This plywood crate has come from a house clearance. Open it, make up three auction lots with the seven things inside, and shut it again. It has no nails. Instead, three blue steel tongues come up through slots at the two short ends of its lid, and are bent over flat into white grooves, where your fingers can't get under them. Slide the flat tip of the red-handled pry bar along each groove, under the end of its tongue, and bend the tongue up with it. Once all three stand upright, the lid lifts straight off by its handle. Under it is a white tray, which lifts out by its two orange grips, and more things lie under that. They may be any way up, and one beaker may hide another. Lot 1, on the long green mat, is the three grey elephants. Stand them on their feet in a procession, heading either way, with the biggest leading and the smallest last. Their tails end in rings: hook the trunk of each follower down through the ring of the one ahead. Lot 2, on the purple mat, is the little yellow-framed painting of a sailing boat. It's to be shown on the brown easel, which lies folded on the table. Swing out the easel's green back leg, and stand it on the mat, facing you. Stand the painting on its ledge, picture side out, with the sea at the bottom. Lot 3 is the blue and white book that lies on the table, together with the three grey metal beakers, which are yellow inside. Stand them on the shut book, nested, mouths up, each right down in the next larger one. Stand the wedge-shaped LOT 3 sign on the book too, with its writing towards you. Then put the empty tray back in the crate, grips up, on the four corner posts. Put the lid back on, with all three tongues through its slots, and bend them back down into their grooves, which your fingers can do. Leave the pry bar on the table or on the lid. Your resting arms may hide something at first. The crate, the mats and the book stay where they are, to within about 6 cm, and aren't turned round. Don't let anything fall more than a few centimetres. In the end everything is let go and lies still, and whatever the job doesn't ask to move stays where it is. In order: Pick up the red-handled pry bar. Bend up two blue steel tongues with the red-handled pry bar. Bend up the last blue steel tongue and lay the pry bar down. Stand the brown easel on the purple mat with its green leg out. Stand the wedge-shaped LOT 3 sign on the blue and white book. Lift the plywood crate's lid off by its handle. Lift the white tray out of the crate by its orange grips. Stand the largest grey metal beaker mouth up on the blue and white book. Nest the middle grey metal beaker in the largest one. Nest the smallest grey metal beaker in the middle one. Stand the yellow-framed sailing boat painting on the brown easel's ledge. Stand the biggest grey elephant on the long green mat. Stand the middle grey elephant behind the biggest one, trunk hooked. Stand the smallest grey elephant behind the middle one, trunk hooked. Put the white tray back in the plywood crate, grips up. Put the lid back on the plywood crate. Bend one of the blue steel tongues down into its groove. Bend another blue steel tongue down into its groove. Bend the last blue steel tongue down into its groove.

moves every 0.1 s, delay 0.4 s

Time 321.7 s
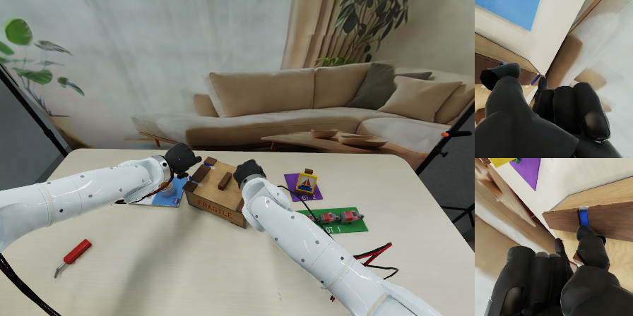C544 R514642371498596529506529405039e571608263 L458638386512593533537464586039e400566284

L509504494
L508504495
L509504495
L506506495
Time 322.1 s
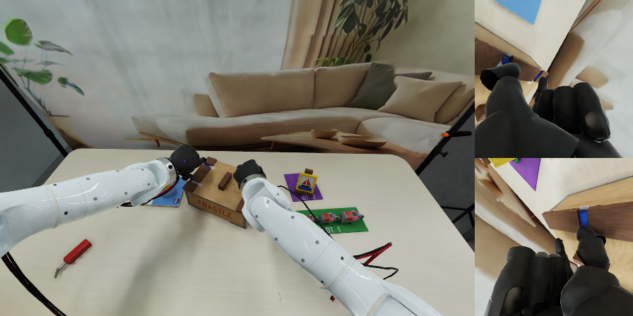C544 R514642371498596529506529405039e571608263 L462639384513593534536464586039e401566285

L503509496
L502508497
L500508498
L498508499
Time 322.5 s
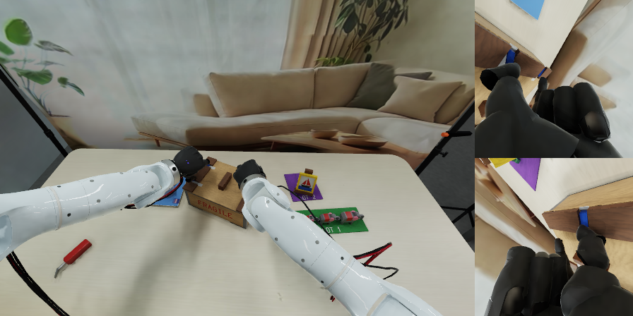C544 R514642371498596529506529405039e571608263 L465639383513593534536463586039e401567285

L497507499
L497505499
L497504499
L497504499
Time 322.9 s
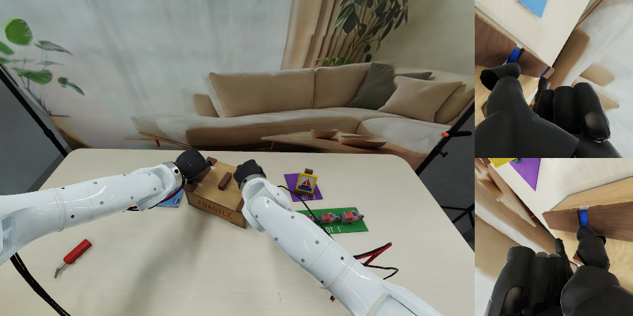C544 R514642371498596529506529405039e571608263 L466641382514593534536463586039e402568285

L497504499
L498503499
L498503499
L498503499
L498502499
L498502499
L498502499
L498502499
L498502499
L498502499
L498502499
R500491499 L498492499
R500481498 L497481498
R499477490 L492477493
R501480484 L491479488
R500487481 L489486488
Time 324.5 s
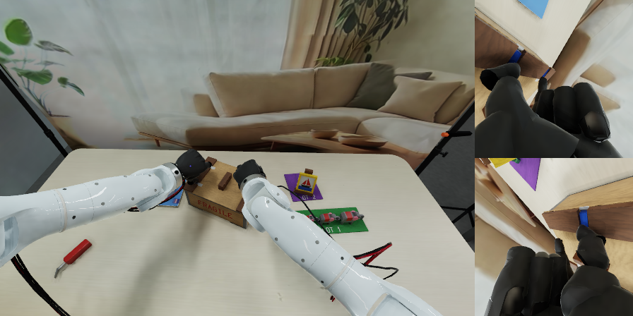C544 R514642371499596528506528404039e571608263 L465642382513593533536465586039e401567284

R500491484 L493488490
R500493487 L495490492
R501495489 L497492493
R501495492 L499492494
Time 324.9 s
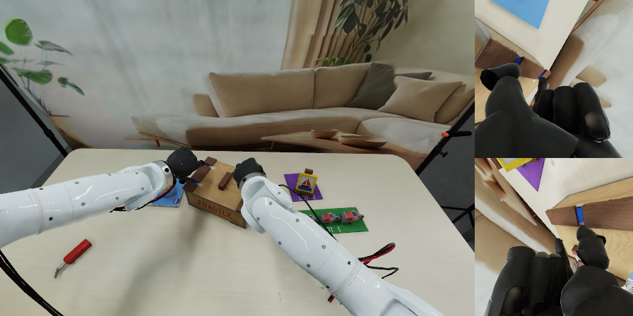C544 R513635365498596528506528404039e573608261 L459636378512594533536465587039e395564281

R501495493 L499492496
R501495494 L499493497
R501496494 L499493497
R501496494 L499493496
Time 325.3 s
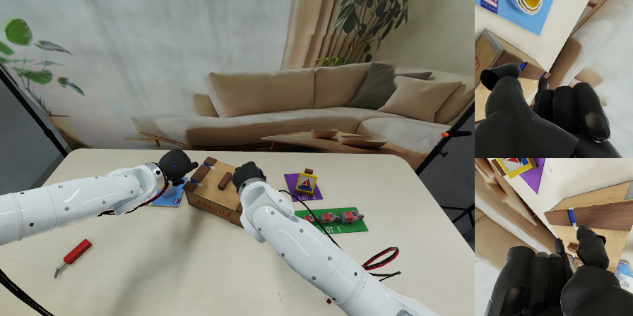C544 R512633360498596528506528404039e574609258 L455635374512594533536465587039e391562277

R501496496 L501493497
R502497499 L503494499
R502498500 L504494501
R502498501 L504495502
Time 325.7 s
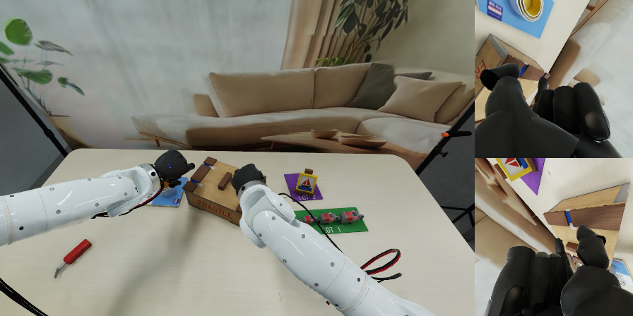C544 R512633357498596528506528404039e575610257 L453634373512594533536465587039e390561275

R502497501 L504495502
R502497501 L503496501
R502498501 L502497501
R502499501 L502498500
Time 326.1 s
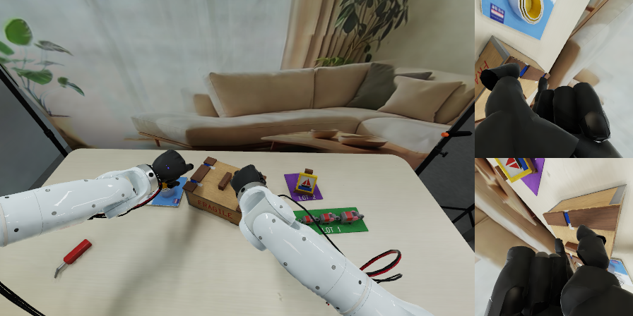C544 R512632356498596528507528404039e575610256 L453633372512594533536465586039e389561275

hold
hold
hold
hold
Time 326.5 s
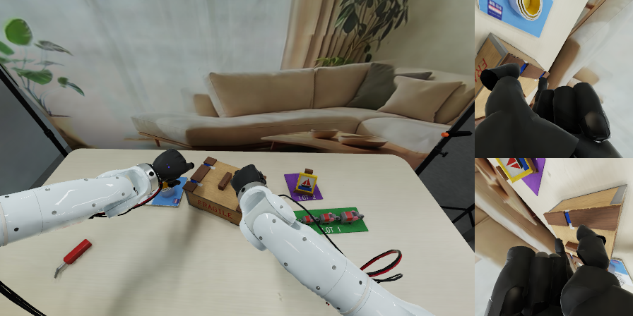C544 R512632356498596529506529404039e576610256 L453632372513593533536464586039e389560275

L506502508494497502525
L513505515487495503525
L517502520486495502512
L513502521487493502500
L512504521487493503500
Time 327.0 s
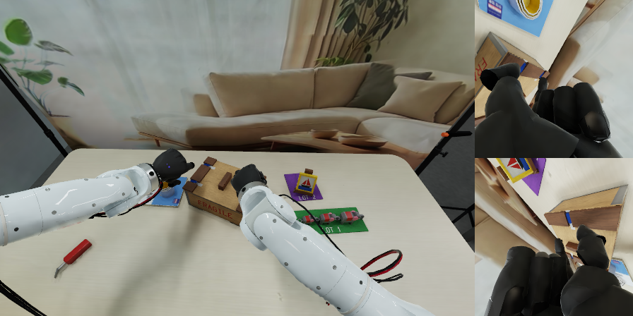C544 R512632356498596529506529404039e576610256 L454633373512594532536466587045e390560276

L513504520487494502500
L506501514493496501500
L504501513494496502500
L505504511491496502500
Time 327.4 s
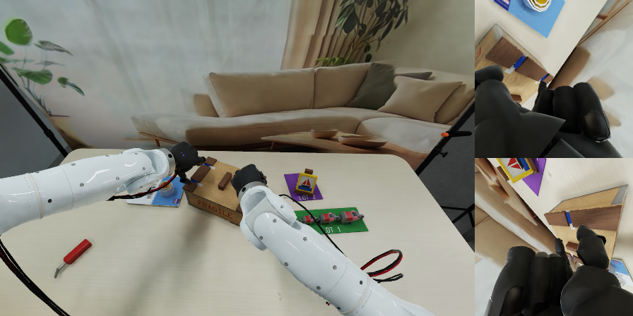C544 R513632356498596529506529404039e576610256 L462635380506599509528489595063e400560286

L509501512492496501500
L501501510495496501500
L500504506497498501500
L500506504
